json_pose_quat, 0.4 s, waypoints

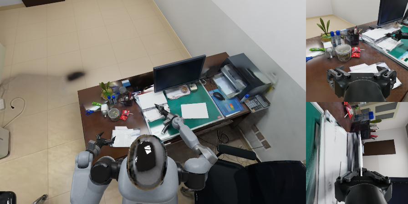R 636 -6 75, 70 67 -23, 23 9 97, 8. L 298 329 178, 79 -25 -57, -28 -96 3, 102. Camera -110 -22 1357, 52 2 -86, 5 -100 0
{"right": {"position": [0.636, -0.006, 0.075], "rotation": [0.218, 0.342, 0.707, 0.580], "gripper": 0.008}, "left": {"position": [0.298, 0.329, 0.178], "rotation": [0.079, 0.877, -0.117, 0.459], "gripper": 0.102}}

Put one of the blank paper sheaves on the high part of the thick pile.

{"right": {"position": [0.626, -0.011, 0.074], "rotation": [0.165, 0.386, 0.746, 0.517], "gripper": 0.022}}
